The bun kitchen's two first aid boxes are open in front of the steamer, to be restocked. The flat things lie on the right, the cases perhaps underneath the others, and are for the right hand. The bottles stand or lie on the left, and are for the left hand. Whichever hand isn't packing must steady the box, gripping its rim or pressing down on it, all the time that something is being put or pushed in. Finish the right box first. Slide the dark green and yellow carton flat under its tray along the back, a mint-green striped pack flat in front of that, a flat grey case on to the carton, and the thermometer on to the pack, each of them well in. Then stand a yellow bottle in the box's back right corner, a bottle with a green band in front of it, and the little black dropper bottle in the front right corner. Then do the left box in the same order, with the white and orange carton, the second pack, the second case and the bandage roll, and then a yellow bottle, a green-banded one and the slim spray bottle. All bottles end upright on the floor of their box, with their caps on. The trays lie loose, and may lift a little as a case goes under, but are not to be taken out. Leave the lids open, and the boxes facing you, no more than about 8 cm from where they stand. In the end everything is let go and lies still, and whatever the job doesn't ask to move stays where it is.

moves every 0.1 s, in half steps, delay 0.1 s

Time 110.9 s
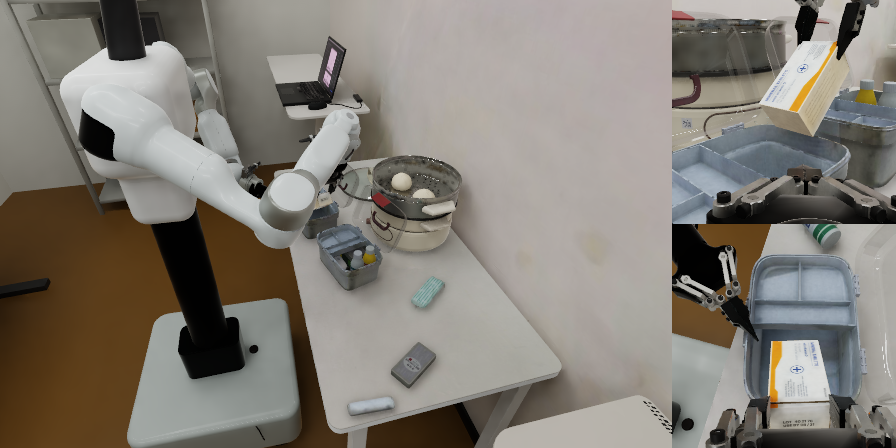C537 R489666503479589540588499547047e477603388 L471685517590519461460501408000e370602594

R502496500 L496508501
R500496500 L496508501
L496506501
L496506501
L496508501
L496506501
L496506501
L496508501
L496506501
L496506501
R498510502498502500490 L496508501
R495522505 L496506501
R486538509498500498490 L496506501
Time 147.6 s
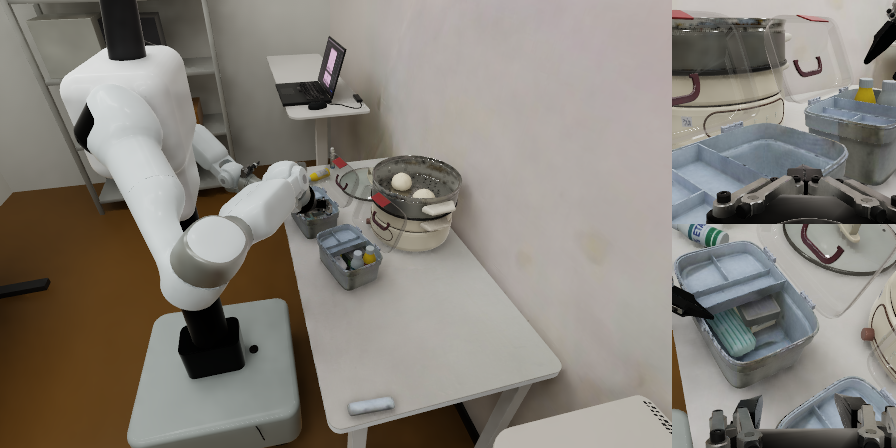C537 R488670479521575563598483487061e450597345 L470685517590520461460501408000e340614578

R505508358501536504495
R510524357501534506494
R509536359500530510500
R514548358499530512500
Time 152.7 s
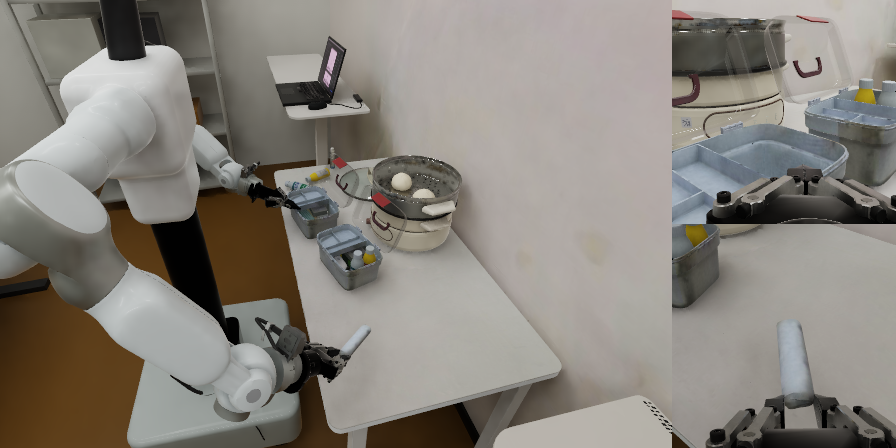C537 R507687375549564559580494440025e419561325 L470685517590520461460501408000e340615576

R482454627494462499490 L500506502
R483456629494464499490 L500506502
R485460632494464499490 L500506502
R481464639494464499490 L500506502
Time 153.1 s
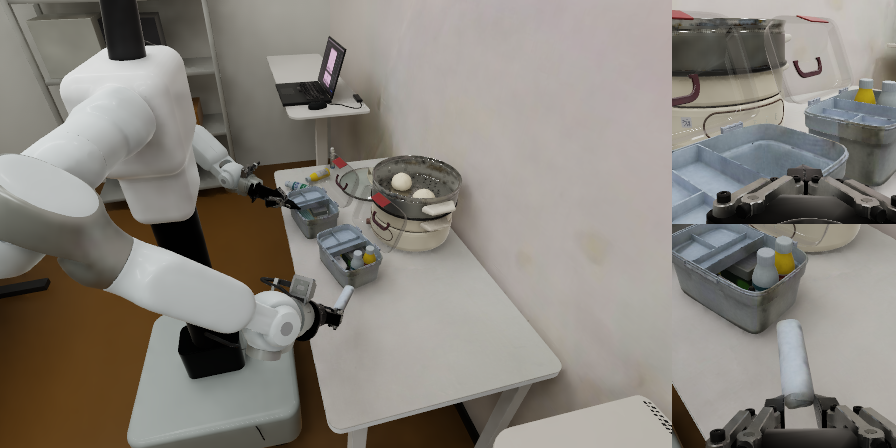C537 R503680396534568565592492461025e418560325 L470685517590520461460501408000e340615576

R483466640494466499490 L500506502
R482470644492466500490 L500506502
R484472644490468500490 L500506502
R486472651492468498490 L500506502
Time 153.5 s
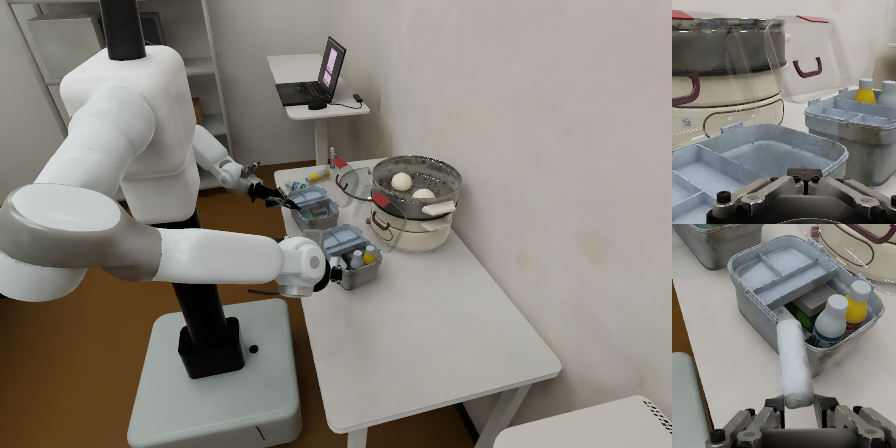C537 R498675424515575564599492487025e424572327 L470685517590520461460501408000e340615576

R485476650490468498490e567628548 L500506502
R484480652488468499490e581634569 L500506502
R480482660491470502490 L500506502
R483484656490468500490 L500506502
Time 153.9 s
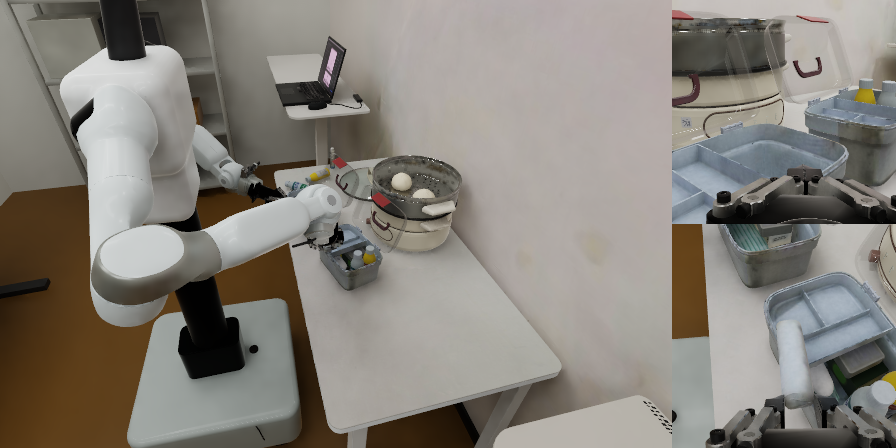C537 R495673446503582557599492507025e436592334 L470685517590520461460501408000e340615576

R489484649488470499490 L500506502
R489486629490474500490 L500506502
R491488611490478500490 L500506502
R492494588490482500490 L500506502
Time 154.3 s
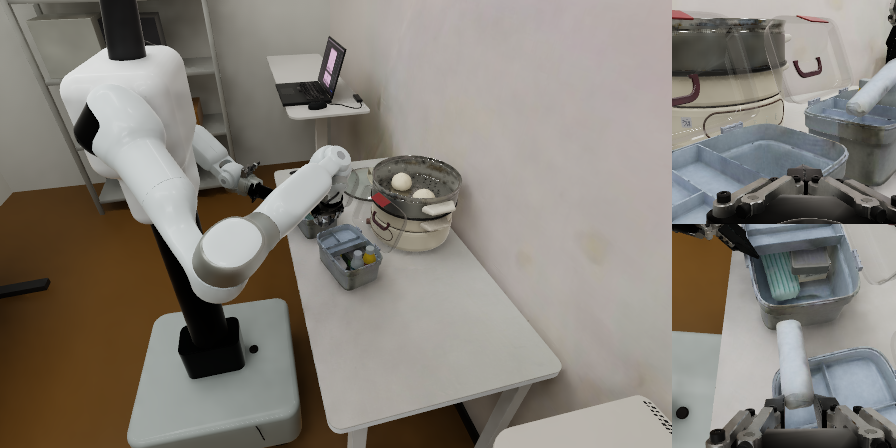C537 R492671472491587548596495527025e457605356 L470685517590520461460501408000e340615576

R492494582492484500490 L500506502
R494498570490486500490 L500506502
R501498560486486497490e573414578 L500506502
R504496546491488496490 L500506502
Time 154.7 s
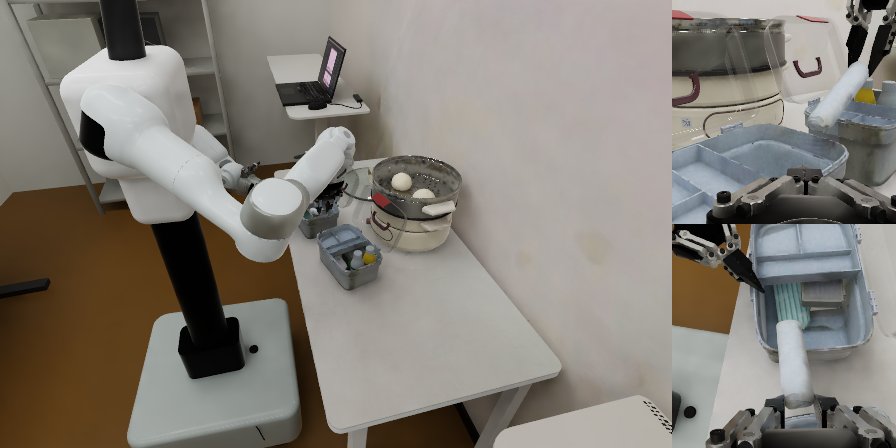C537 R490671490485590540592499539025e474596373 L470685517590520461460501408000e340615576

R502498537495492497490 L500506502
R500502520 L500506502
R500500508 L500506502e494506492
L500506502e494506492
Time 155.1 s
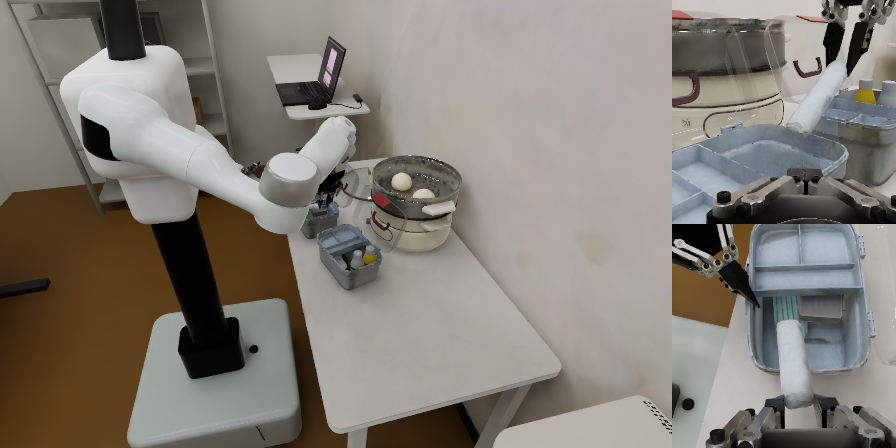C537 R490671496484592536590499543025e480589382 L470685517590519461460501408000e340615576

L500506502
L500506502
L500506502
L500506502
L500506502
L500506502
L500506502
L500506502
L500506502
L500506502
R497510505 L500506502
R493520511502498498490 L500506502
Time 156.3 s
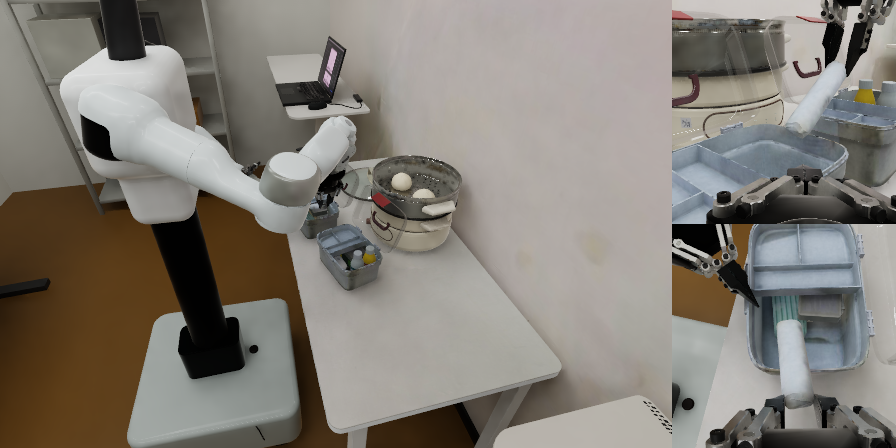C537 R490671496484592536590499543025e480590382 L470685517590519461460501408000e339616576

R485534519504498499490 L500506502
R481544522504500499490 L500506502
R477548528506498499490e499518512 L500506502
R477550530508498502490e499516512 L500506502
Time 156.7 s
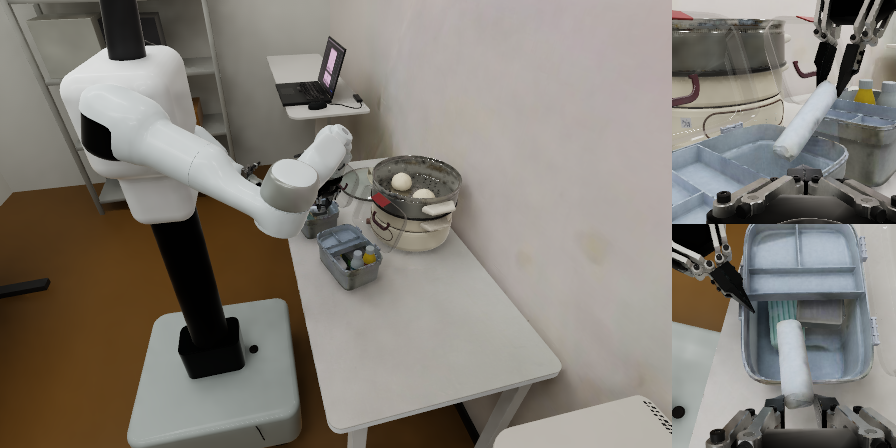C537 R488677500486591539590496543025e479594384 L470685517590519461460501408000e339616576

R480548524508498502490 L500506502
R478544526510498502490 L500506502
R475540527511500505490 L500506502
R477538528513500505490 L500506502
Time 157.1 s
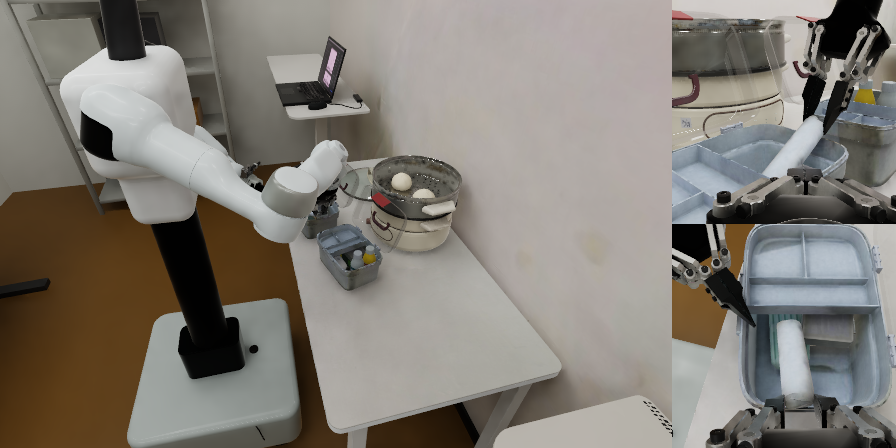C537 R485686506484588545590494544025e478598385 L470685517590519461460501408000e339616576

R480532526513500505490e491522502 L500506502
R480530524511500507490e493516505 L500506502
R483526521507500504490 L500506502
R485526521505500503490 L500506502
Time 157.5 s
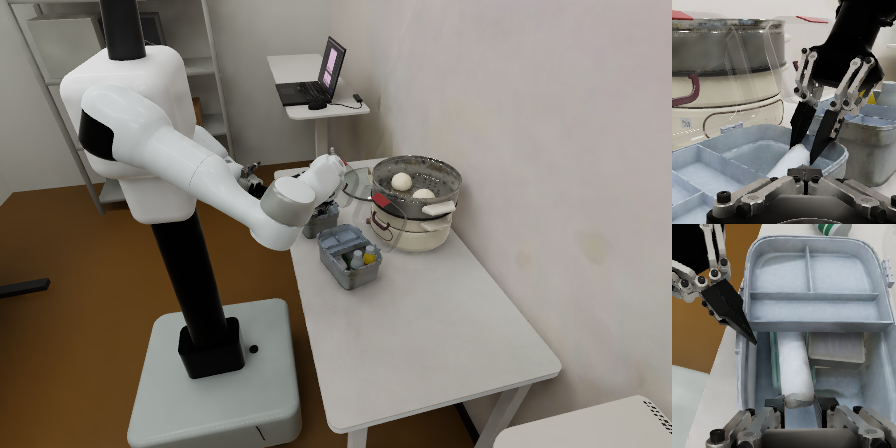C537 R482691511482583552590493543025e476603386 L470685517590519461460501408000e339616576

R483524521 L500506502
R487524520502502502490 L500506502
R485520519 L500506502
R485520519498502502490 L500506502
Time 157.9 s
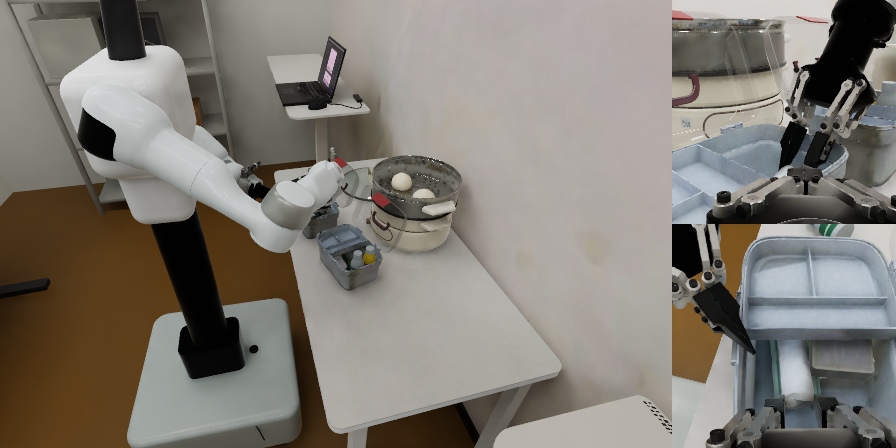C537 R479696516481582554590493542025e476606389 L470685517590519461460501408000e339616576

R486520517e506500528 L500506502
R483518519496502501490e508496528 L500506502
R486518515492502500490 L500506502
R484514517492502500490 L500506502
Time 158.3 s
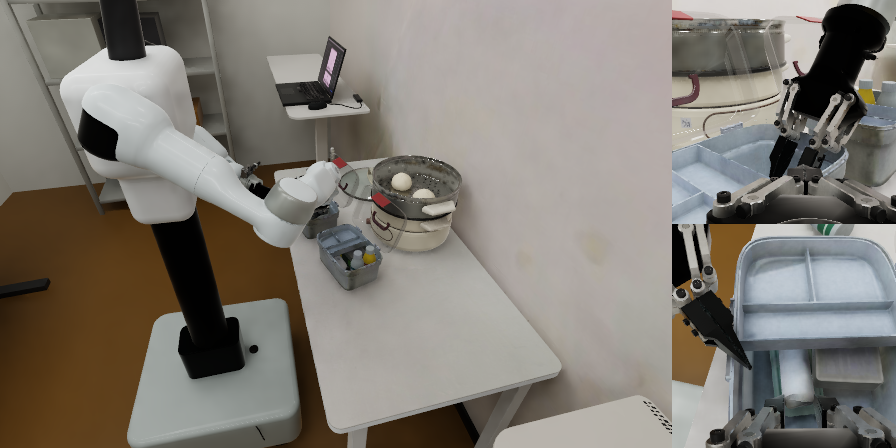C537 R478699519482583553591494540025e476607393 L470685517590519461460501408000e339616576

R486512517494502501490 L500506502
R486510515494500501490 L500506502
R490508508496500501514e510488521 L500506502
R493504505500500502506e510484510 L500506502
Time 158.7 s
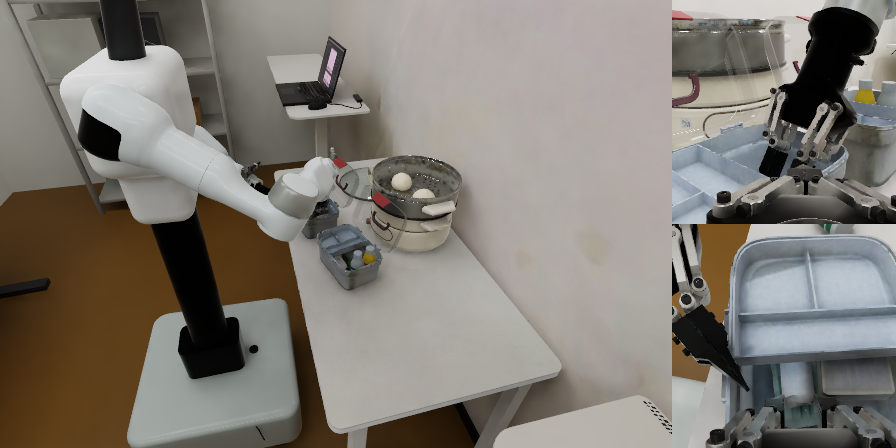C537 R476701522483585549592496539026e477607399 L470685517590519461460501408000e339616576

L500506502
R497504497 L500506502
R497502497 L500506502
R497502497 L500506502
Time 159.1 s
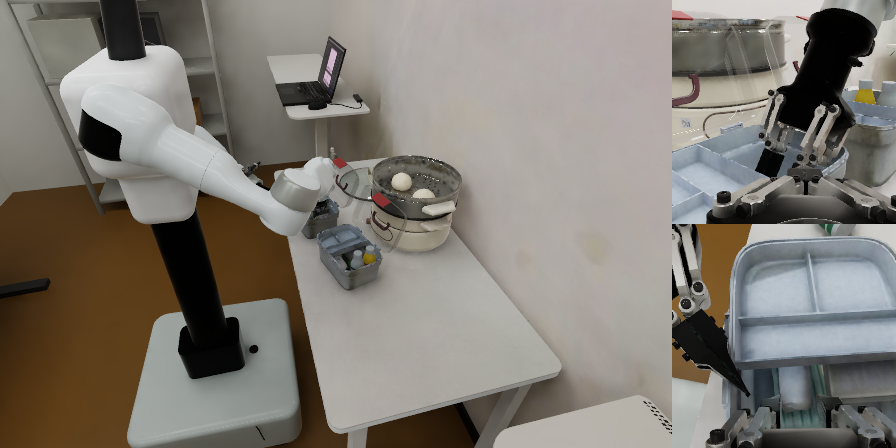C537 R476701522482585549592497539030e478605399 L470685517590519461460501408000e339616576

L500506502
L500506502
L500506502
L500506502
L500506502
L500506502
L500506502
L500506502
L500506502
R501486494504500501500 L500506502
R503472488508500500500 L500506502
R506454483510500500500 L500506502
R510442484510500500500 L500506502
R522422486505502497500e513452468 L495488503
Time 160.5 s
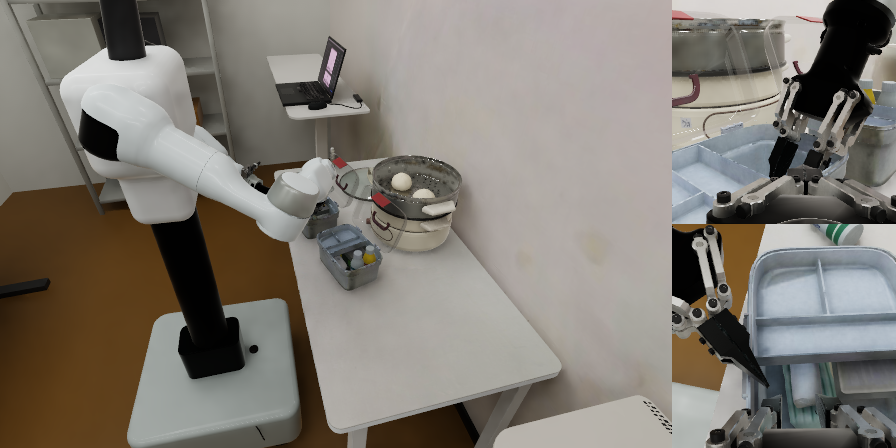C537 R474696519481583553592496540029e478604394 L470685517590519461460501408000e339615576

R522408486e519438478 L493470505
R513420497515512497500 L480454526498494502500
R503442503529524500500 L473438545494488501500
R484470498538532506487 L485452585491472504514
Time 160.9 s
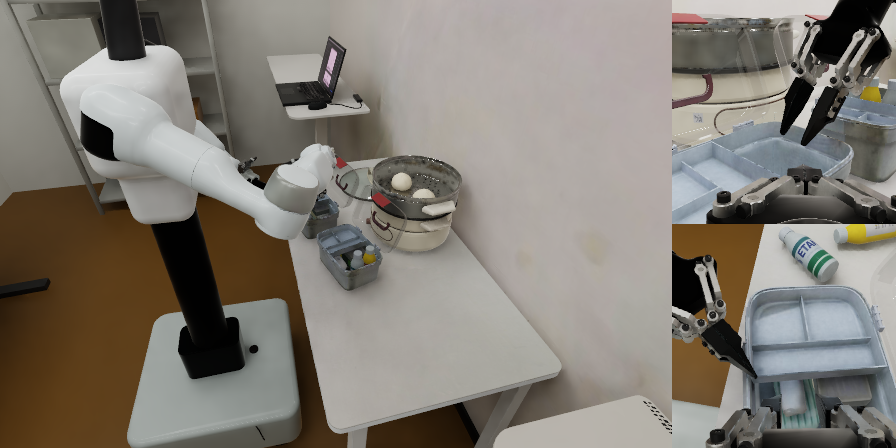C537 R476681518485579560594493534029e477598385 L466682522590523464463500407000e337608580

R480480500541536507487 L501466615488458508510
R477494495541538509481 L504478628488454510532
R475502494541536509487e424556436 L506480628486454509525e478470499
R477510495539536507486 L508492629488454510540e474492488
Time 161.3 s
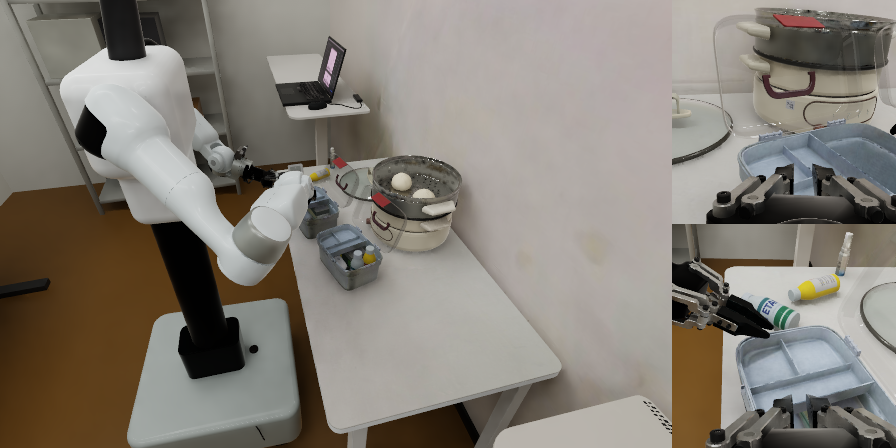C537 R472677519498559581599490510013e466608370 L464679544595529487489492401017e335597585

R477514495538538506493 L509504631488452510528
R472516496535534508500 L512514630490452510524
R472518498533530507500 L512522630492452510511
R484518498525526506500 L515522622492454508505
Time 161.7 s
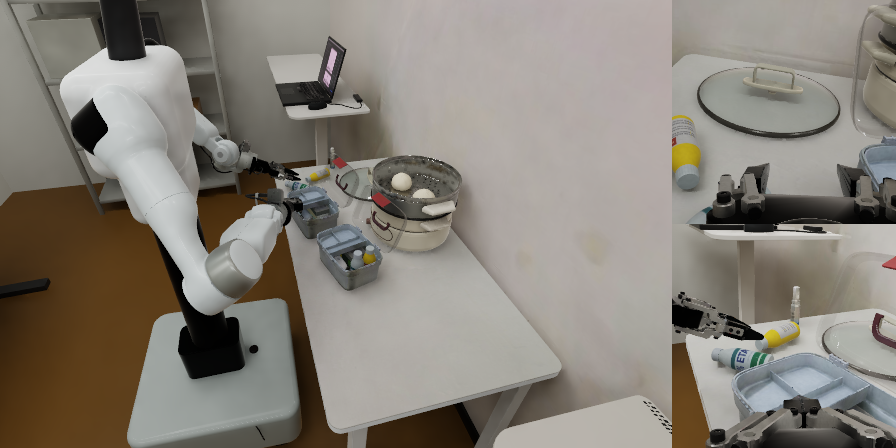C537 R467677519521530593598496479000e450621363 L463685575589542521529484406062e331598582

R485518501521520505500 L515524614492458508500
R496520507512512501500 L516518594493466505500
R506534512e480528518 L517512580495470503500e512550476
R513522513e488520516 L514506556498478502500e509540479
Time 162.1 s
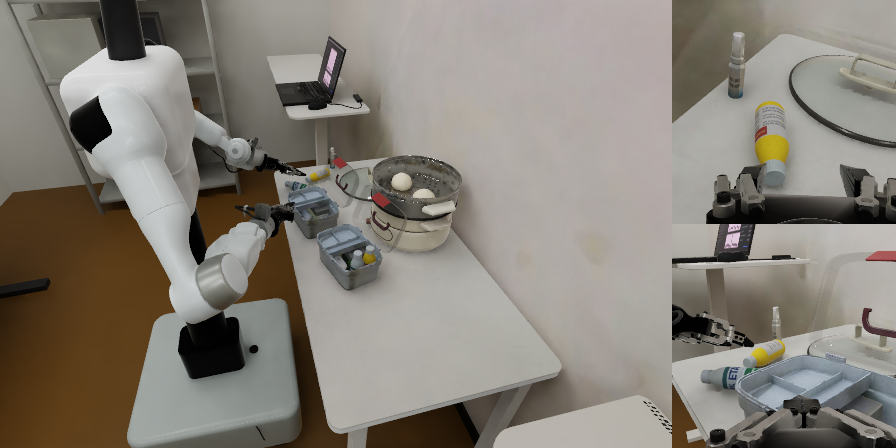C537 R464682519530520593595502469000e443628365 L464693596576551541556483419064e333606579

R516516512 L516496538498486498500
R513506507 L512492519498492498500
R512498503 L511490507
R512496503 L510488500
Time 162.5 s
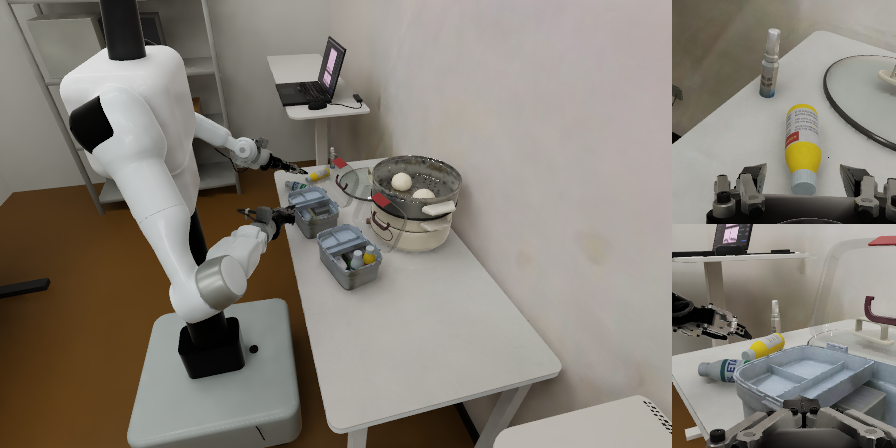C537 R464685521531520593595502468000e441631367 L464695603570553547563484424064e335610577

R512496503 L511486498
R512496503 L511488498
R512496501 L511488498
R510496500 L508488500
R506498501 L506492499
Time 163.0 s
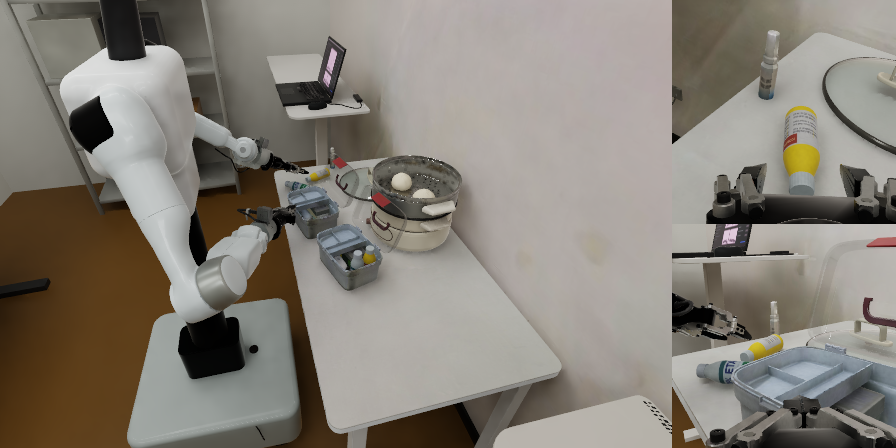C537 R465685521531520593595502468000e441631367 L465694603570553547563484424064e335611576

R504498501 L502496500
hold
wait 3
R502504498 L509510506
R504508499 L518522512
